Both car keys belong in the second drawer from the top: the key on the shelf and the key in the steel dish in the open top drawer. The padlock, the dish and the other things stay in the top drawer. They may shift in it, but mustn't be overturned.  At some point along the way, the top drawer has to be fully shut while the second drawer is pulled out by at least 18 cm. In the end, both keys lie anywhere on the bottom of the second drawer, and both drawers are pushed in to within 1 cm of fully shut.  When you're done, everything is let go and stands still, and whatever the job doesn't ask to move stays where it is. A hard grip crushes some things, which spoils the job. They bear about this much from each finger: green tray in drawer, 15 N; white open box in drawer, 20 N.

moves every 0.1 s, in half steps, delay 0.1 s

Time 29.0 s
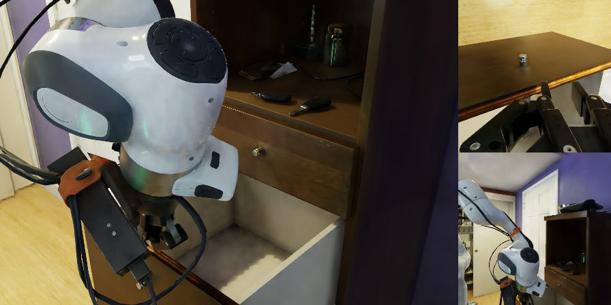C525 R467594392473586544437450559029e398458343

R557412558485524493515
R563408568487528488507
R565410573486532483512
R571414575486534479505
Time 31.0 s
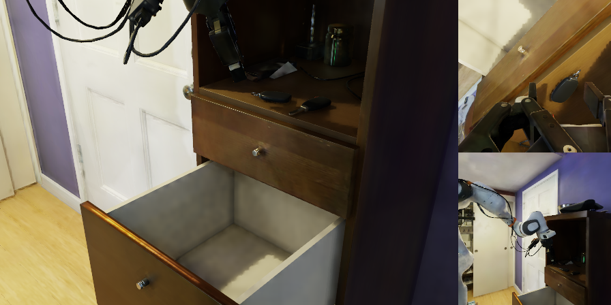C525 R503552445538591517496483598053e396458359

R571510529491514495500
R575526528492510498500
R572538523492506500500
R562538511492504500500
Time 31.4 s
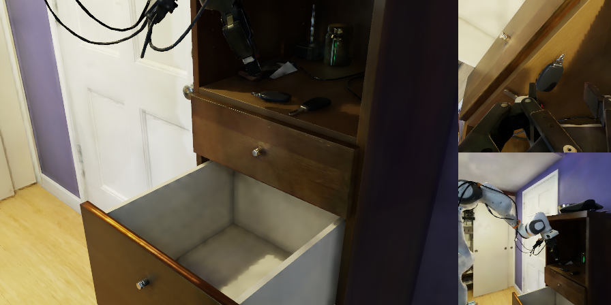C525 R509553452541590515500484599053e403459363

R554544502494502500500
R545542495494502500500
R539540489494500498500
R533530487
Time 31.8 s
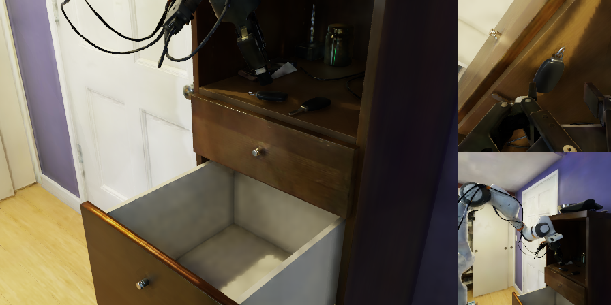C525 R514558455539591513502485599053e412461367

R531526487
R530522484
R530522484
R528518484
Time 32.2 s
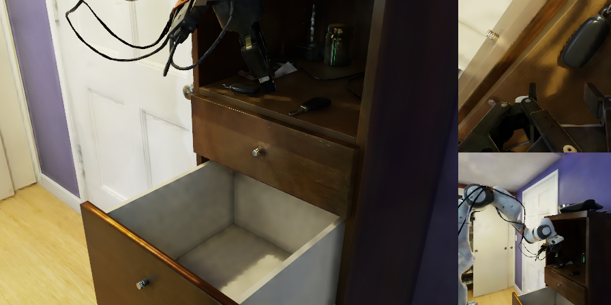C525 R515562456539591513502485599053e415461368

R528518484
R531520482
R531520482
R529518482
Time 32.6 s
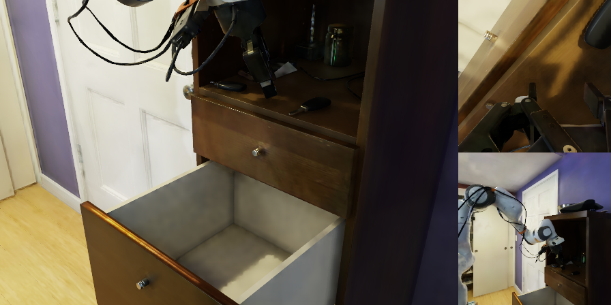C525 R516564456539591513501486599053e416462368

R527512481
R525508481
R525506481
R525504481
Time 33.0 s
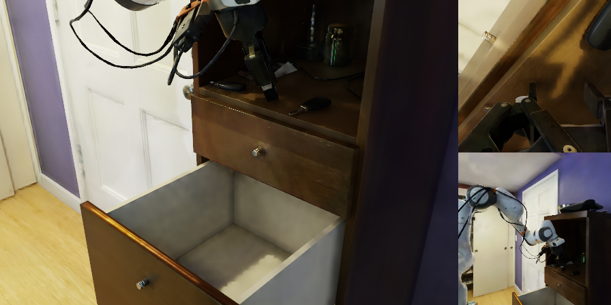C525 R517565456539591513502485599053e418462369

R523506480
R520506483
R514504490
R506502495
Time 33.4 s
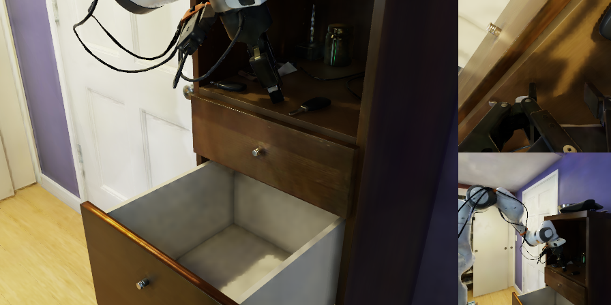C525 R519566454540591512501487599053e418463368

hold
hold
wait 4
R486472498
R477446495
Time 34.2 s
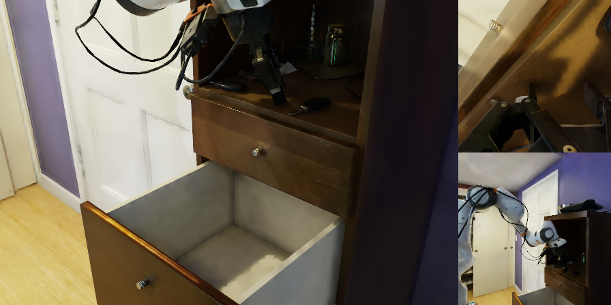C525 R520566454541591512501487599053e419463368

R479436487498490499500
R483438476494480500500
R497458463489466501500
R507478456487456500500
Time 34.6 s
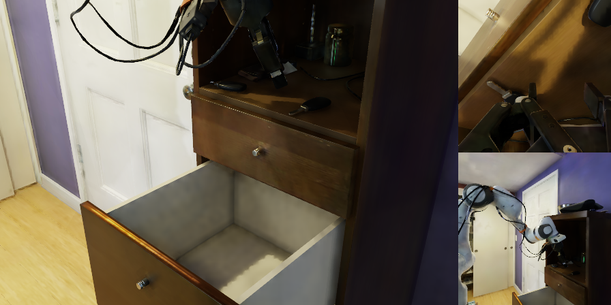C525 R520557454542589515493487599053e415461367

R518494449487450500500
R522500450487446500500
R525500455490444497500
R525498460490444497500
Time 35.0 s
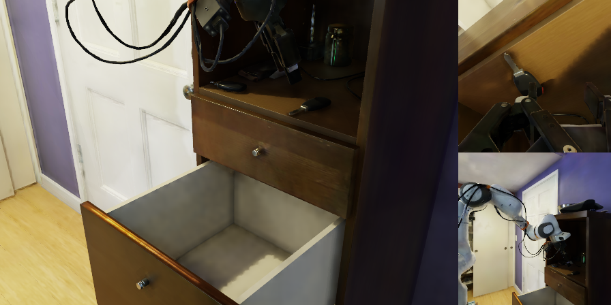C525 R524556449538590519471493595053e414461366

R524498464493444496500
R525498466493444496500
R525508474495452496500
R527518481494458498500
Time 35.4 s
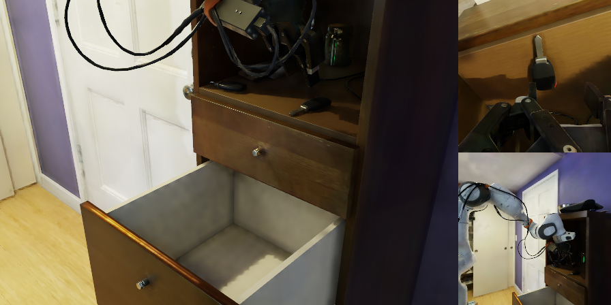C525 R529555443534591525444499583053e415461365

R524532497496472499500
R520540509500482500500
R519540514502490501500
R513530512502494501500
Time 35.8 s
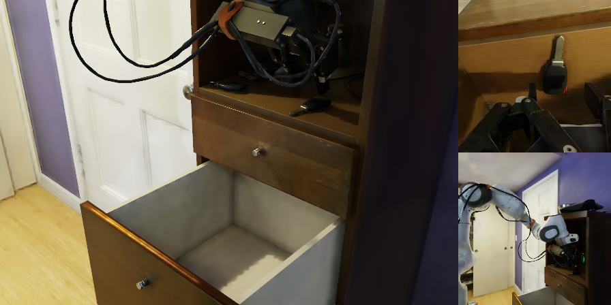C525 R531559442532591526436501576053e418462365

R512524510
R512518510
R510516509
R510514509
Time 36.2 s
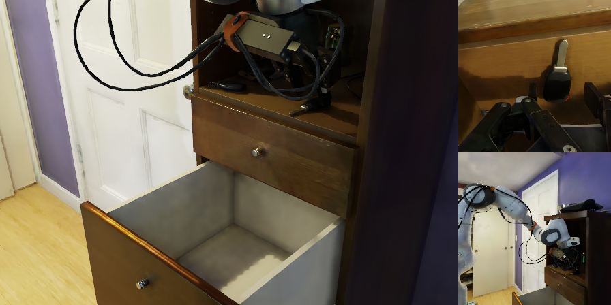C525 R533563443531591527435500576053e421463366

R508514509
R510516509
R510518509
R508514507
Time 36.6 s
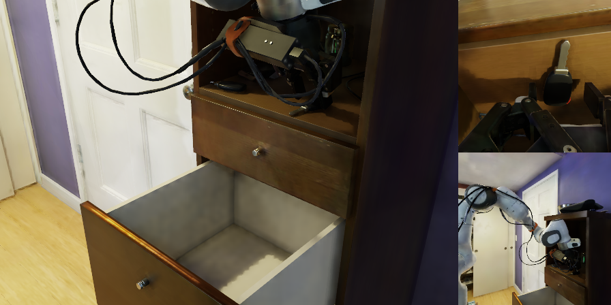C525 R533565444531591527435500576053e423464366

R507510504
R505504504
R505500504
R505500504
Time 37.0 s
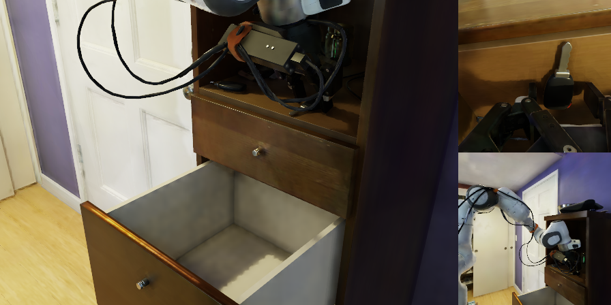C525 R534567444531591527435500576053e424464367

R504500501
R504502501
hold
hold
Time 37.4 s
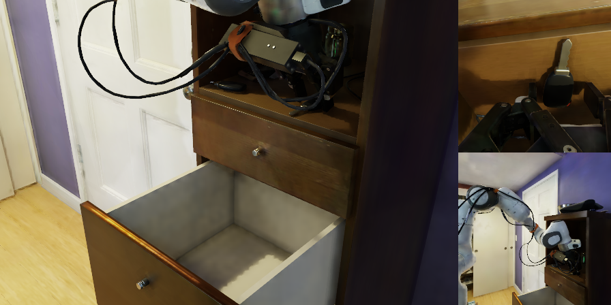C525 R534567445531591527434500575053e424464367

hold
hold
hold
hold
R498500499502500501460
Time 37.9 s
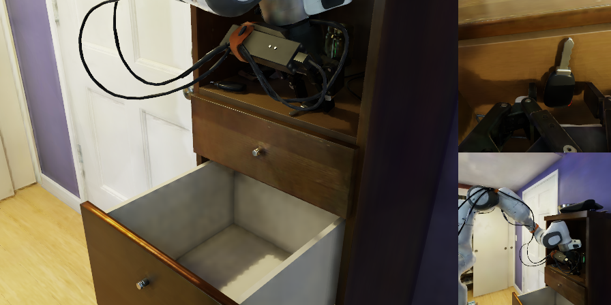C525 R534567445531591527434500575053e425464367

R498500499502500501460
R498500499502500501460
R499500497502500501460
R499500497502500501467
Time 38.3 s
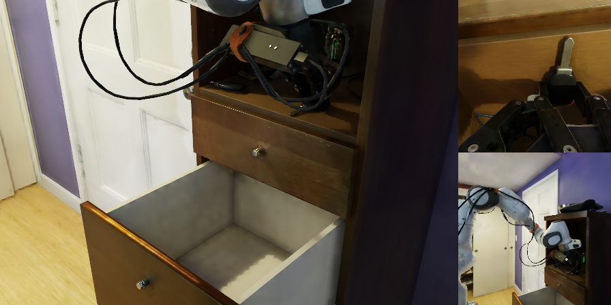C525 R535567445532591527433501575032e425464367

R498500499501500503468
R498500499502500501468
hold
hold
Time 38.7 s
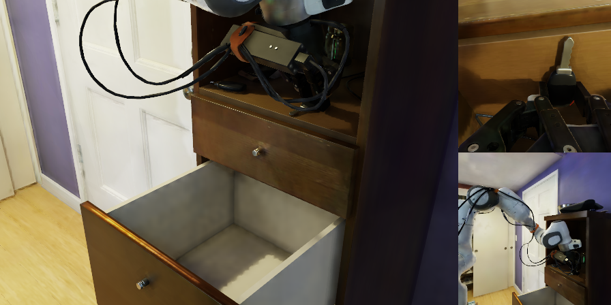C525 R535567445531591528433500575032e425464367

hold
hold
R483478488497502501490
R469456478
R442452465497506503490
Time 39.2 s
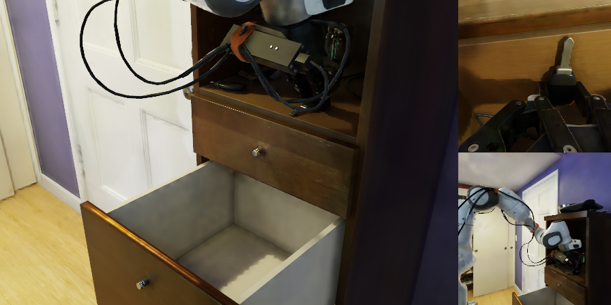C525 R535566445532591528434500575032e423464366

R417454451494508506490
R403464442491508508490
R393474439489510509490
R390482436488512511490
